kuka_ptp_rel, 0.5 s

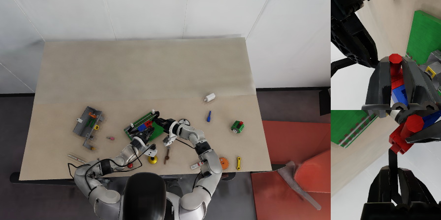R joints -59 -39 44 24 -81 -37 -14, 380 6 107, 47 81 -35, -45 56 70, 10. L joints -48 53 -70 -26 39 34 -16, 336 24 89, 74 -54 -40, -25 33 -91, 14. Camera 26 -43 1092, 38 1 -92, 4 -100 1

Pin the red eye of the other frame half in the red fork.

R: GRIP(0.0)
L: PTP_REL {A1 -0.39, A2 0.73, A3 0.68, A4 1.02, A5 -1.26, A6 -1.60, A7 0.62}
L: GRIP(0.0)
